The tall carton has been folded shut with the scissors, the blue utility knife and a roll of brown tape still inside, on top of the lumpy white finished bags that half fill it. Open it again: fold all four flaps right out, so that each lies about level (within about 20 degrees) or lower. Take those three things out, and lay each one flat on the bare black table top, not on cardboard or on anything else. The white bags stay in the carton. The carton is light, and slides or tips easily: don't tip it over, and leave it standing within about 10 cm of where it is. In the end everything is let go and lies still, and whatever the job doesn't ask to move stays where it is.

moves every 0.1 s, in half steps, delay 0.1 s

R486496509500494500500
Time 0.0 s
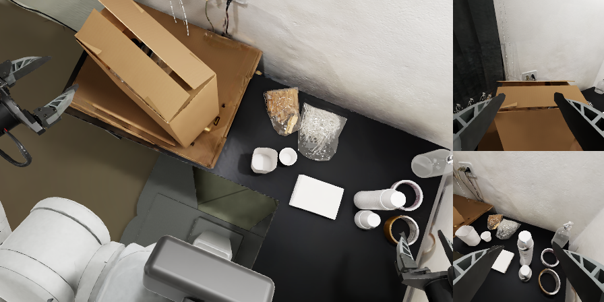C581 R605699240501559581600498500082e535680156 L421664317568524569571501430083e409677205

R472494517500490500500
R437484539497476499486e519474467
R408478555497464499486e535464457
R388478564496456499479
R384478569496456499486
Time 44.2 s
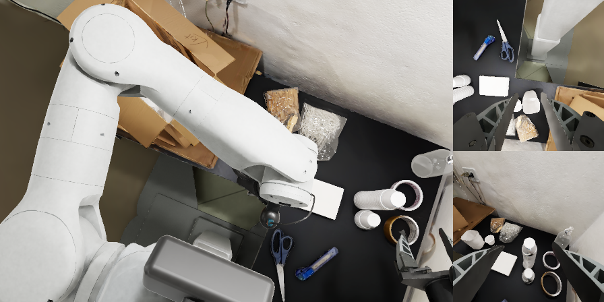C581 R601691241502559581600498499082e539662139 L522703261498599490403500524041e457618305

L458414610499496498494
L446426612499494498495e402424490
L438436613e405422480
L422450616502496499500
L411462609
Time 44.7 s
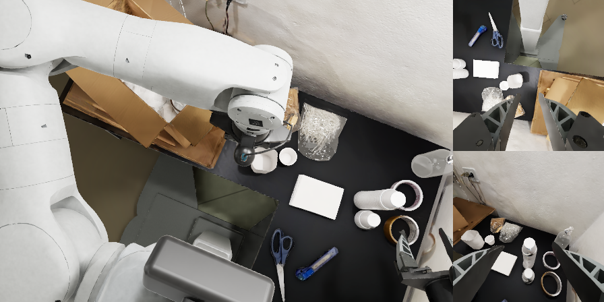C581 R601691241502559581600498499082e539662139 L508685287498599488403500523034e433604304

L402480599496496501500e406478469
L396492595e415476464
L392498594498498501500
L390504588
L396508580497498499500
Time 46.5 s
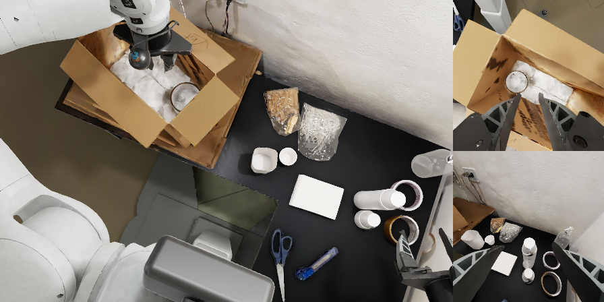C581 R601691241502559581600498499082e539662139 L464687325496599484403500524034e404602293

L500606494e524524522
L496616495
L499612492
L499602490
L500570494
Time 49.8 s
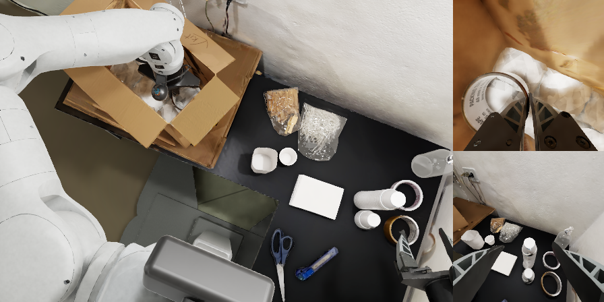C581 R601691241502559581600498499082e539662139 L464731324496598483403500524006e413618301

L491438505
L489412506
L495384510
L497370509
L499362511
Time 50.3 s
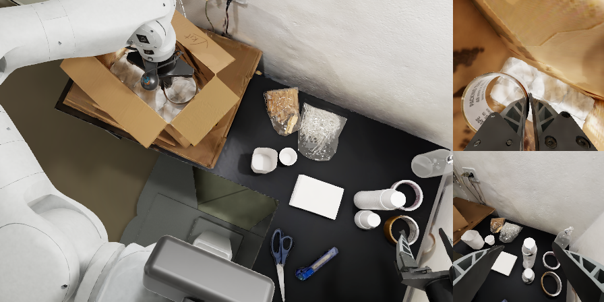C581 R601691241502559581600498499082e539662139 L462712324495598482403500524006e408610297

L499362509
L501366508
L502370508e501424470
L516398497e515424474
L528420489
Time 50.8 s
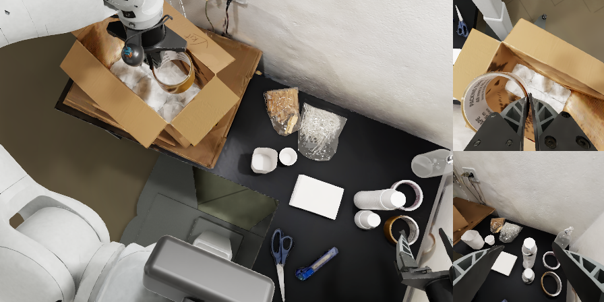C581 R601691241502559581600498499082e539662139 L462680324497598482403501524006e405595290

L555456463
L579478445
L597492429500500500495e568446503
L604498424e582442501
L599502424
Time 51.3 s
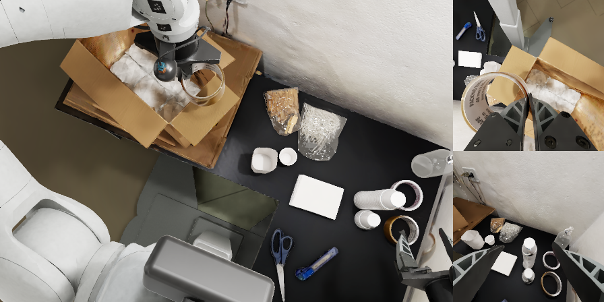C581 R601691241502559581600498499082e539662139 L481671312498598483402502522006e415583289

L603504421501502502495
L601516417
L599528415501502502495
L592544415
L590554414499502503495
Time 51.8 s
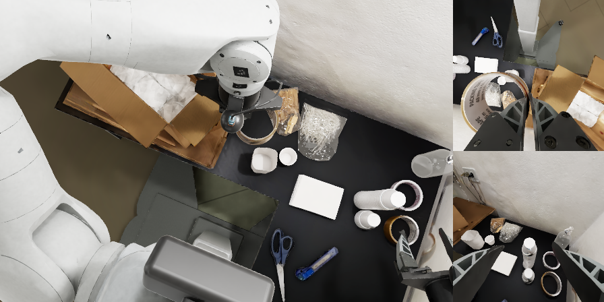C581 R601691241502559581600498499082e539662139 L507675292498599484402501520006e438576291

L582566415
L576576417
L566586418
L560592420
L554600421
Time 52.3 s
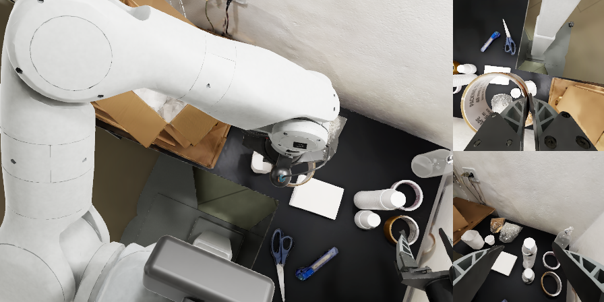C581 R601691241502559581600498499082e539662139 L527693272497599484402501520006e464583291

L551604423
L548606421
L547606424
L547606424e574606480
L547606424e564616477
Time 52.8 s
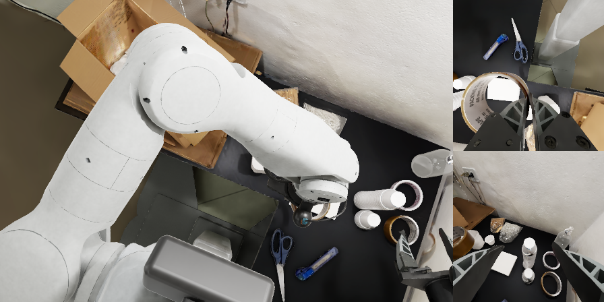C581 R601691241502559581600498499082e539662139 L541718255497599484402501521006e487601287

L547606418
L546606420
L538608435e537620452
L530608444e512640460
L513610456
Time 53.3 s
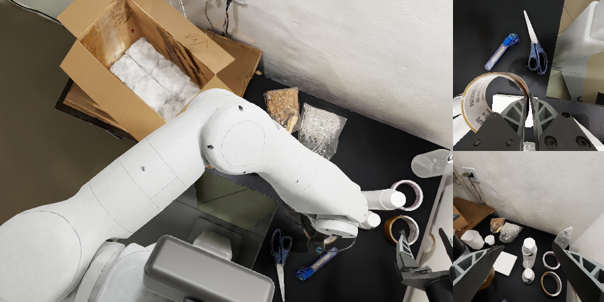C581 R601691241502559581600498499082e539662139 L553744240497599485402501522006e499629278

L505608463494496502495
L496594480
L493580483
L494554489
L496534487
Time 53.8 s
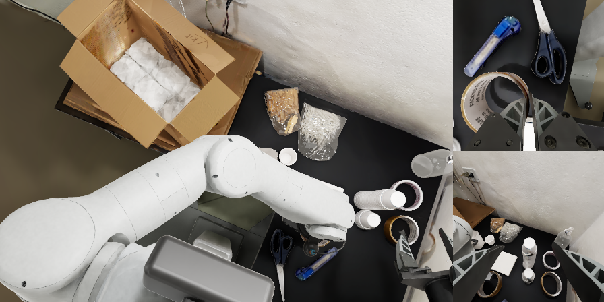C581 R601691241502559581600498499082e539662139 L554767236497599484402500521006e497653269

L499514492498500501517
L500504494500500500517
L501500497500500500513
hold
hold
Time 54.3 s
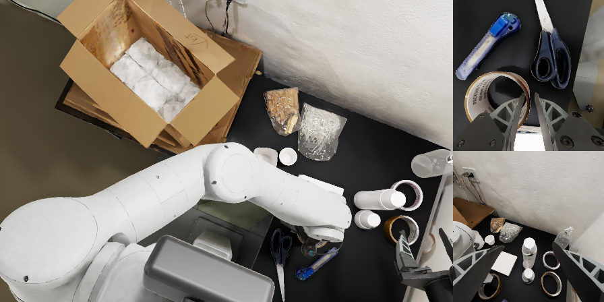C581 R601691241502559581600498499082e539662139 L554770235497599483402500520021e496657267

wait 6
L500484500
L500466500
L501426504
L501396508e484454562
L502388514502500499518e480454561
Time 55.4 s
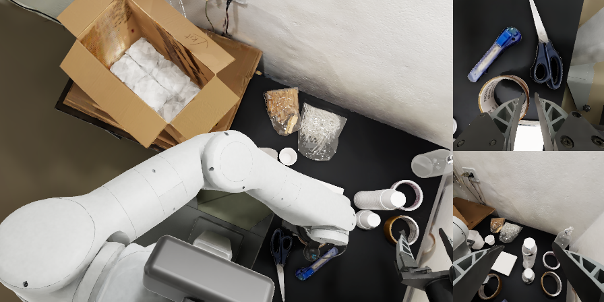C581 R601691241502559581600498499082e539662139 L554757234496598483402499521021e495651273

L501396515499500498518
L499406517499500498528
L500410519502500499519
L499414517502500499527
L500414513501500497518e484464528
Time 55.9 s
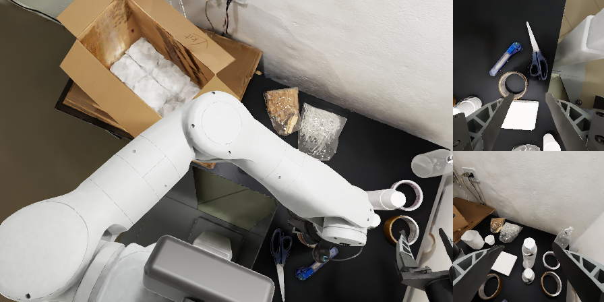C581 R601691241502559581600498499082e539662139 L553735236496598483402500521060e492641283

L498432513501498497518e485474524
L499450509499498498510
L498476507500500500505
L502492506
hold
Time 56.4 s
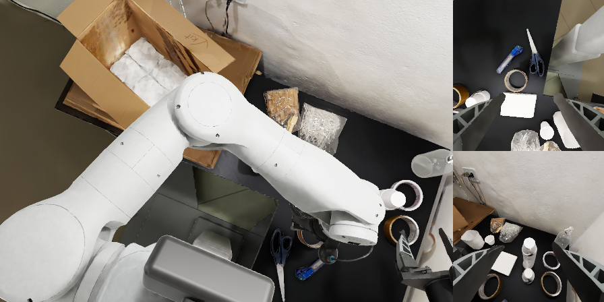C581 R601691241502559581600498499082e539662139 L553722238497598483402501521082e490635288

hold
hold
hold
hold
hold
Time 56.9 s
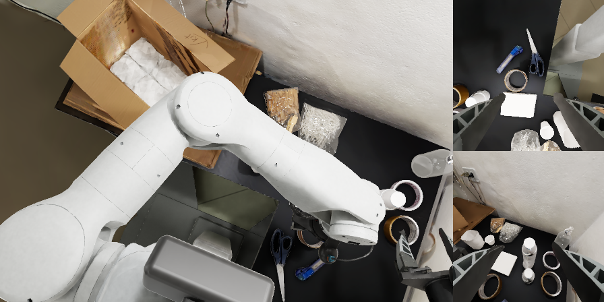C581 R601691241502559581600498499082e539662139 L553722238497598483402501521082e490635288

hold
hold
hold
hold
hold
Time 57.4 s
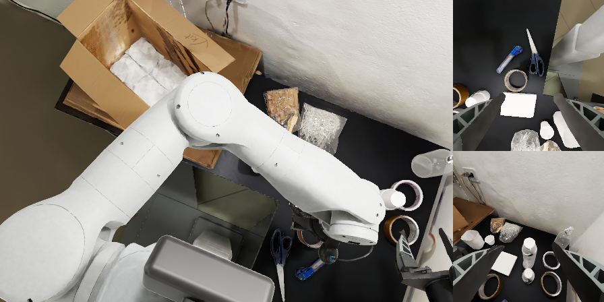C581 R601691241502559581600498499082e539662139 L553722238497598483402501521082e490635288

hold
hold
hold
hold
hold
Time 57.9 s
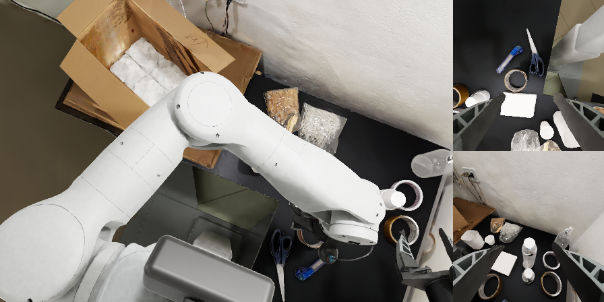C581 R601691241502559581600498499082e539662139 L553722238497598483402501521082e490635288

done
